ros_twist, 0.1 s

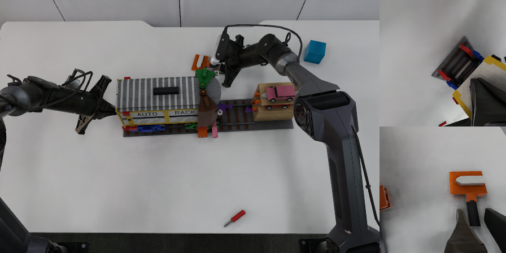R 559 -88 22, 31 55 -78, 94 -30 16, 32. L 379 211 86, 19 -56 -80, 68 -52 52, 0. Camera 11 5 845, 38 0 -92, -2 -100 -1

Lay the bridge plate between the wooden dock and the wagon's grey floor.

right_twist: {linear: {x: 0.000, y: 0.001, z: -0.009}, angular: {x: 0.00, y: 0.00, z: 0.00}}
right_gripper: {position: 0.000}
left_twist: {linear: {x: 0.000, y: 0.000, z: 0.000}, angular: {x: 0.00, y: 0.00, z: 0.00}}
left_gripper: {position: 0.000}
